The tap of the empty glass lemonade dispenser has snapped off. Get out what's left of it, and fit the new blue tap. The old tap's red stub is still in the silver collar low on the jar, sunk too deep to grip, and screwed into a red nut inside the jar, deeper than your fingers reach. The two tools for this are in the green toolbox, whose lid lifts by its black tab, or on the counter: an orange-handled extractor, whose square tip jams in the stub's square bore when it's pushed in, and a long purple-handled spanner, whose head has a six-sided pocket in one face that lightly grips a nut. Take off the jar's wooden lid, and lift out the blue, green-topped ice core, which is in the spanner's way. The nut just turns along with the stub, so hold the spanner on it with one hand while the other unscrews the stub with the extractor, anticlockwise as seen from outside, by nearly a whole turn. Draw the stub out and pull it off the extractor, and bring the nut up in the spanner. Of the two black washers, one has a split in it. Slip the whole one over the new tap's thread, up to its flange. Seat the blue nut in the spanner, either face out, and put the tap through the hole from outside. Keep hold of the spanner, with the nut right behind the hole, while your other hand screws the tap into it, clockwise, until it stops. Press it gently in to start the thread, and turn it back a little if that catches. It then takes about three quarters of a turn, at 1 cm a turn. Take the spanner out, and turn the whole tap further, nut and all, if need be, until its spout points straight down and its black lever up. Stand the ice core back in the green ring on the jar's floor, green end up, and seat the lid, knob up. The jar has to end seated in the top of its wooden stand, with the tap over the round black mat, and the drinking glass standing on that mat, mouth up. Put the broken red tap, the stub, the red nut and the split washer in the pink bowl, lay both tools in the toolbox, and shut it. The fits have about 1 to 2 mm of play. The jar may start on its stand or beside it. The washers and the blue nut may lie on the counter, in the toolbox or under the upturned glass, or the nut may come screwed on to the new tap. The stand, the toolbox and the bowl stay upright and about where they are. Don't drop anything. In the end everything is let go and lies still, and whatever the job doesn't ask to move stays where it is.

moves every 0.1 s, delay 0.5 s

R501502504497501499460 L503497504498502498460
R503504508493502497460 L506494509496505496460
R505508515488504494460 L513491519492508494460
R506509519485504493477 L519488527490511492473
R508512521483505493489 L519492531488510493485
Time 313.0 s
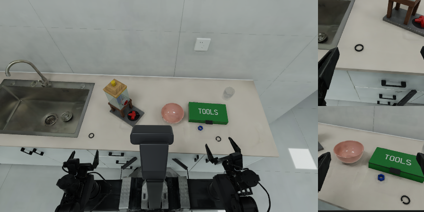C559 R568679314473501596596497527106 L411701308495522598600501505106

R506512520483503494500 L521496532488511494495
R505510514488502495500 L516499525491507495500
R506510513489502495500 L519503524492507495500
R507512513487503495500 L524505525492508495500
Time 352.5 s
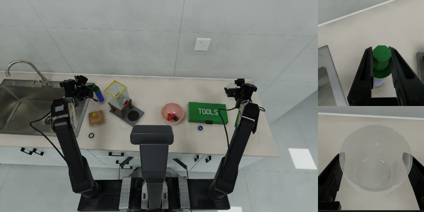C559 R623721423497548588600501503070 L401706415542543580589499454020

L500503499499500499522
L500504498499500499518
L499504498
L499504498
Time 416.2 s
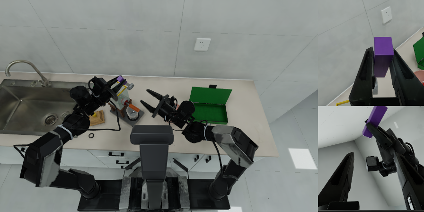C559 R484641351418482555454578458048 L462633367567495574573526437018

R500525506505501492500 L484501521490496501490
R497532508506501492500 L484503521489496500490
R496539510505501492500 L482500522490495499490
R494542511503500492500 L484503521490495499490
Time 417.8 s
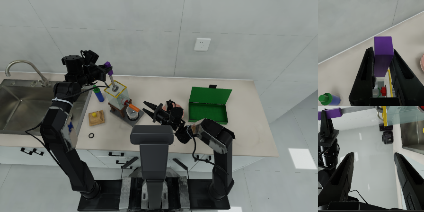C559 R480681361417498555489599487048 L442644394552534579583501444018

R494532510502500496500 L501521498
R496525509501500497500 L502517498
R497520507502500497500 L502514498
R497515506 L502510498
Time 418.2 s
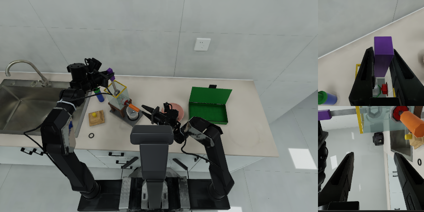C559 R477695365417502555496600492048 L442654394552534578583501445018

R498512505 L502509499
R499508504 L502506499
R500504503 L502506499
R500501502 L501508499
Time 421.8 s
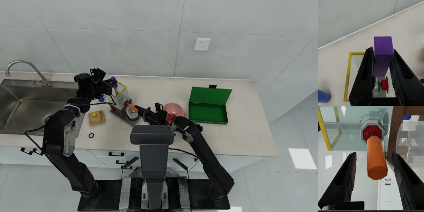C559 R465711376418496557497600502041 L443667393552535578584500445018

R495499499
R497502497
R497500497500499500460
R497500497500499500460
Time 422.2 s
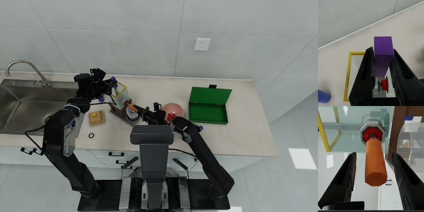C559 R462711378418494557495600503041 L443667393552535578584500445018

R498500498500500500473
R498499498500500500479
R498500497500499500479
R498500498500499500479
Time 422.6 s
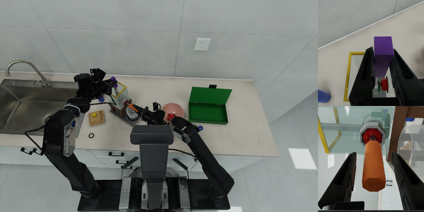C559 R462711378418493557494600504027 L443667393552535578584500445018

hold
hold
hold
hold
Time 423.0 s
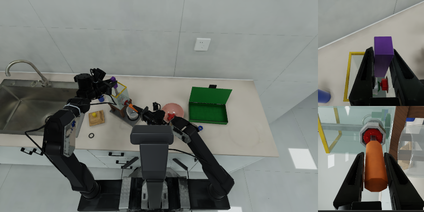C559 R462711378418493557494600504022 L443667393552535578584500445018

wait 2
L503500500
L505500500
L506499498
L506499497
L502499498
L499498498
L500497498
L504497496
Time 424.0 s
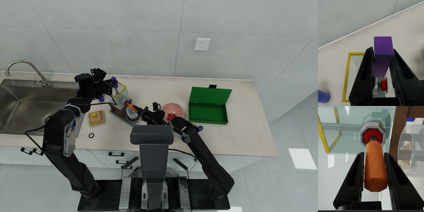C559 R462711378418493557494600504022 L444667393552535578584500445018

L506497496
L507497496
L508496496
L507496497
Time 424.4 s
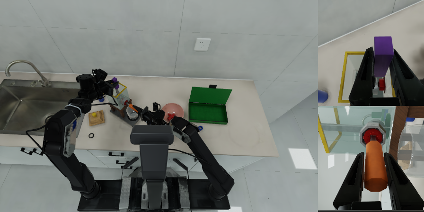C559 R462711378418493557494600504022 L445668392552535578584499445018

L508496496
L510496495
L510497495
L509497495501503498490
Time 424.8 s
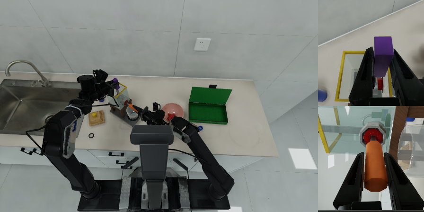C559 R462711378418493557494600504022 L446668391551536578584500446018

L500500500500500500490
hold
hold
hold
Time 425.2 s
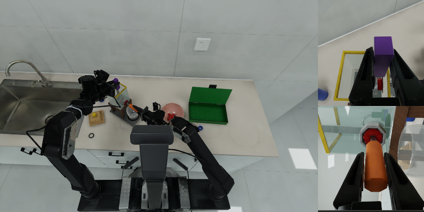C559 R462711378418493557494600504022 L446668391548536580585502448018

L499499501501502499490
L497497502501503498490
L496496503501503498490
L496497503501502499490
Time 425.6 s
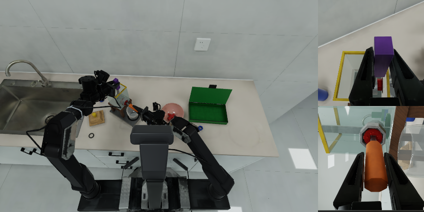C559 R462711378418493557494600504022 L446668391549535580585502448018

L497497502
L498498502
L500499500
L502499499
L502499499
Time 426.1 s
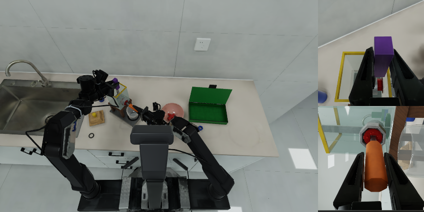C559 R462711378418493557494600504022 L446668391552534578583500444018

hold
hold
hold
hold
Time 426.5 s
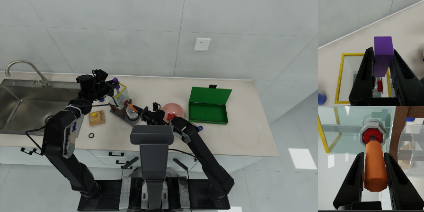C559 R462711378418493557494600504022 L446667391553534578583499444018

hold
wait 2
L502499498
L504499497
L506499496
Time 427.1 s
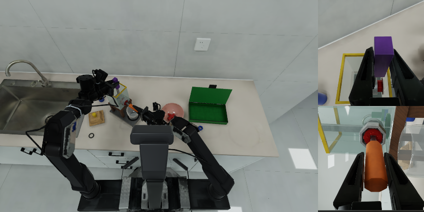C559 R462711378418493557494600504022 L446667391553534578583500444018

L507500496
L508500495500500499490
L507499496
L505498497
L504499497
L504499497
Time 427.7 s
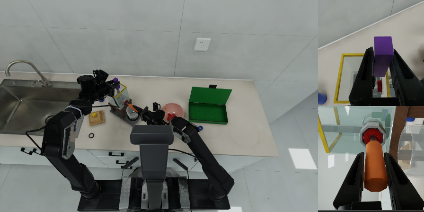C559 R462711378418493557494600504022 L447667391552534579583501445018

L504499497
L504499498
L504499498
L502500499
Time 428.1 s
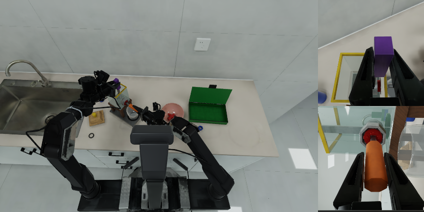C559 R462711378418493557494600504022 L447667390551533580584501446018

L502500499
L502500499
L502500499
L502500499
L500500500
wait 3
R502499499
R505500498
R504501498518502487490 L499501501
R503501499537503475490 L498501502
R502501500542504472490 L497501502
R502501501542504472490 L497501502
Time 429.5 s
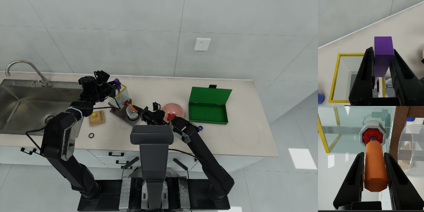C559 R462711378418493557494600504022 L448667390552533579584500445018

R502502501542504472490 L497501503
R503501501542504472490 L497501503
R503501501542505472490 L497500502
R503502502542505472490 L497501502
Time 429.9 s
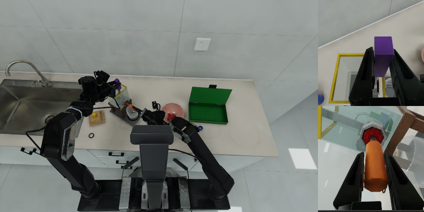C559 R462711377418492557518591538022 L448667389553533578583500444018

R503503502542505471490 L497501502
R503502503542505471490 L497500502
R504501503542505472490 L497500501
R504502503542505472490 L498500501
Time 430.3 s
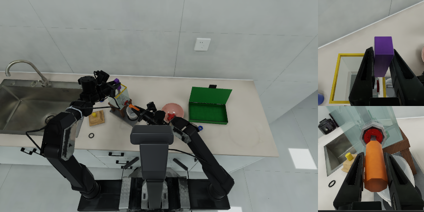C559 R462711377418492556552529580022 L448667390553533578583500444018

R504502504542505472490 L498501501
R504503504542505472490 L498501501
R504502504542506472490
R505502504542506472490
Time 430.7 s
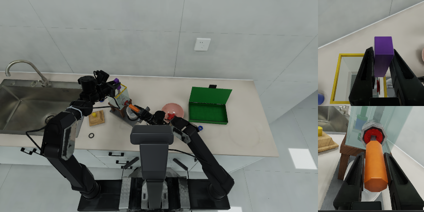C559 R462711377418492556553454572022 L448667390553533578583499444018

R504502504542505472490 L499500501
R504501504542505472490
R505501504542506472490
R505501504542506472490
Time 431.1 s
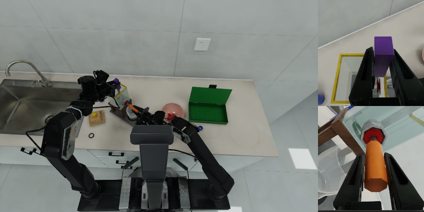C559 R461711376417493556528409531022 L447667390552533578583500445018

R504501504542505472490 L499500501
R504500503542505472490
R504500504524503484490
R504500504506502496490
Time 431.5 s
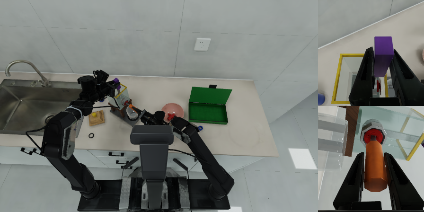C559 R461712377417494556481409462022 L447667390553533578583500444018

R504500503
R504501503
R504500503
R504500504
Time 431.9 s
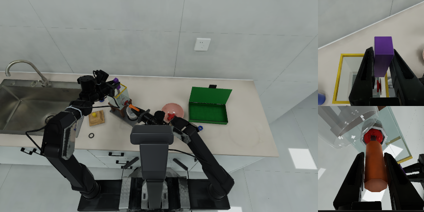C559 R462712377418494556453452426022 L447667390552533578583500444018

R504500503
R503499502
R502499502
R501499502
R501499502
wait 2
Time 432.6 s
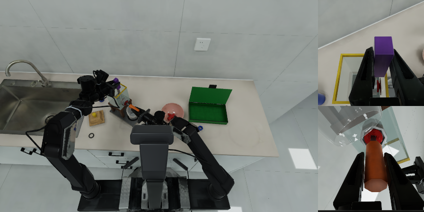C559 R462712377418494557453452426022 L447667390553533578583500444018

R501500501500500500515
R501500500500500500515
R501500500500500500513
hold
R499503499
R499502499
hold
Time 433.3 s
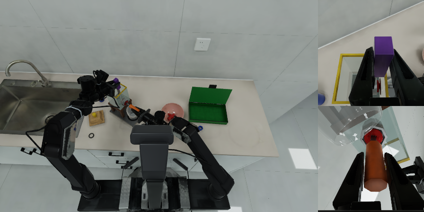C559 R462712377418494556453453426028 L447667390553533578583500444018

R499501500481498512500
R499501500462497525500
R500500500457497529500
R500500499457496529500
R500500499457496528500
R499500500456496528500
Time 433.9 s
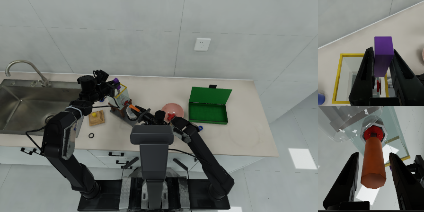C559 R462711377418493557457441431035 L447667390553533578583500444018

R499501500456496528500
R500500500457497529500
R500500500476498516465
R499500499494499504465
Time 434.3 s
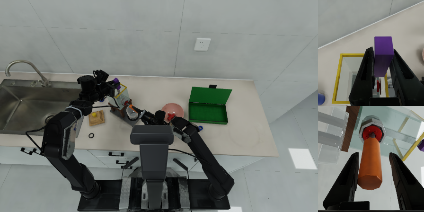C559 R462711377418493556491403475035 L447667390553533578583500444018

R500499500500500500478
R500499500500500500478
R500500500500500500478
hold
